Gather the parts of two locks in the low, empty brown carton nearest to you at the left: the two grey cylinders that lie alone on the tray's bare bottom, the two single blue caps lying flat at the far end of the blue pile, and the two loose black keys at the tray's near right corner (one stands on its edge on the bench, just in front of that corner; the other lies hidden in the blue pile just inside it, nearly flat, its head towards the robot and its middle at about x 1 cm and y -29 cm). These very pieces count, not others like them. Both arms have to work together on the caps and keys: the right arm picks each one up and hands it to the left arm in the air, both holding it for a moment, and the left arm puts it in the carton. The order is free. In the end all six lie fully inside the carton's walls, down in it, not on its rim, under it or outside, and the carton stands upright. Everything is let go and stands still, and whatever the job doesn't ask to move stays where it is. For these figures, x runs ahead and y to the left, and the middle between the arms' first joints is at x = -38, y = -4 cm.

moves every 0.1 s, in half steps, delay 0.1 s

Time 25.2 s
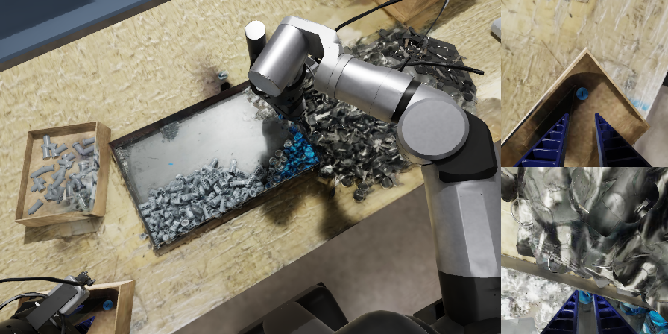C573 R525691343513598516574501433017e566607295 L427671228517596522577501436029e420612152

hold
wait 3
R498474498e497490496
R495420497e497466492
R494400499e496456490
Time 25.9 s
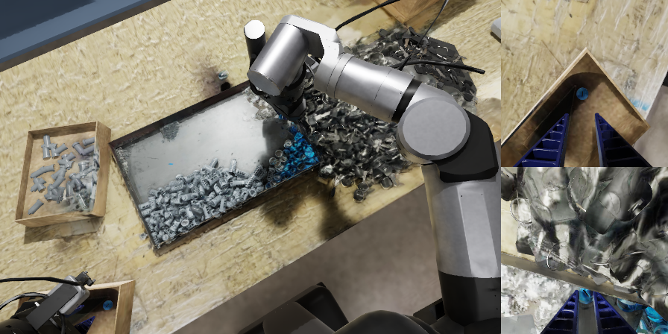C573 R525688343514598515574500433017e566605294 L427671228517596522577501436029e420612152

R494440503e497474494
R500486500
hold
hold
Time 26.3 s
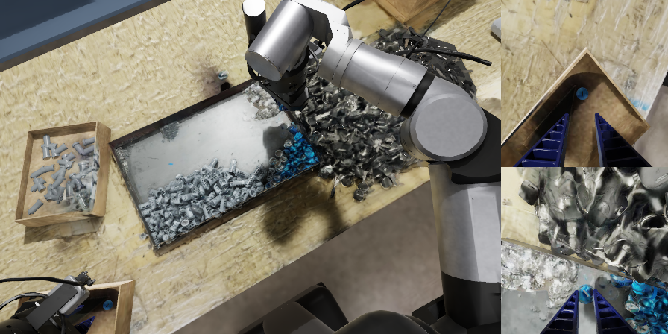C573 R524678343513598516574501433017e566601293 L427671228517596522577501436029e420612152

hold
R488500492496494503490e498500500
R452504466490478512490e498500500
R403504429484460525490e502500500
R365498389480442538490e506498501
R345482354476428549490e508498501
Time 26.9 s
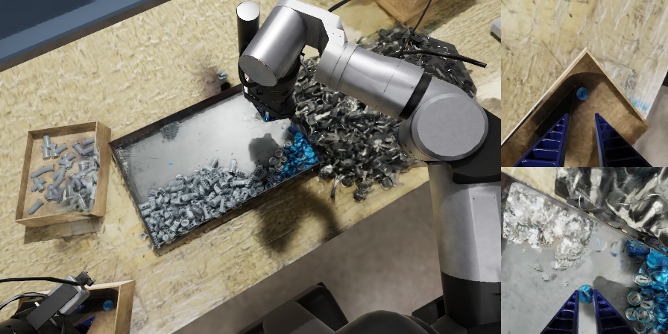C573 R510678332498600509587506450017e566601293 L427671228517596522577501436029e420612152

R344460326477422555490e506498501
R353434306478424559490e506498501
R374412296480426560490e506498501
R403400301482432560490e508498501
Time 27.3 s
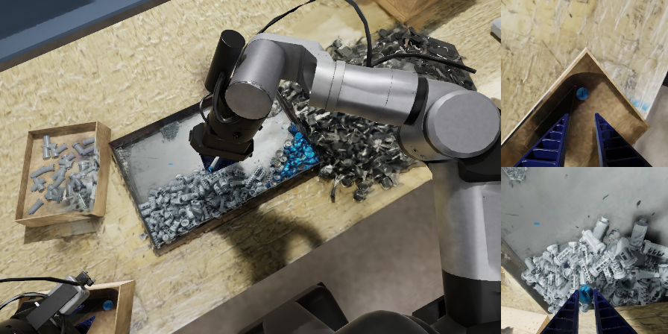C573 R479668295461590480592540498017e567600293 L427671228517596522577501436029e420612152

R433396321485442555490e510498500
R458406351488456549490e510498500
R479424386492468536490e508498501
R493456432495480521490e504500501
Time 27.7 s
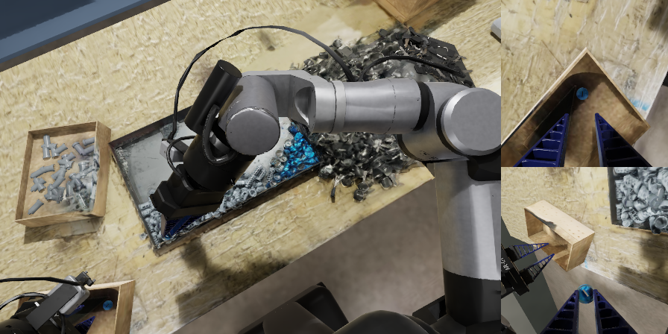C573 R465648261443568454566571524017e569599294 L427671228517596522577501436029e420612152

R498480474497492509490e502500500
R499498496
hold
hold
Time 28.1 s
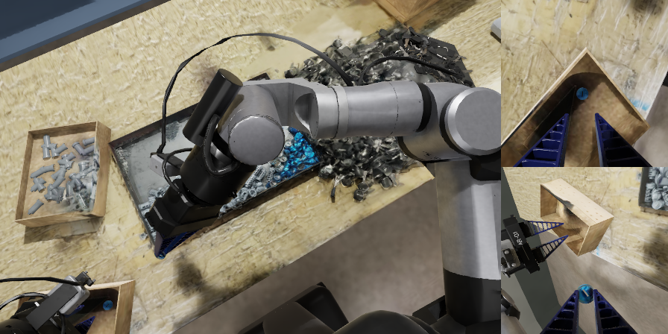C573 R465644255442564449560576527017e569599294 L427671228517596522577501436029e420613152

hold
L514498510505502493500e498510502
L552494534516502475500e496536503
L596480561528502451500e497566505
L621454577540502434500e501590506
L619422581546498425500e511604504
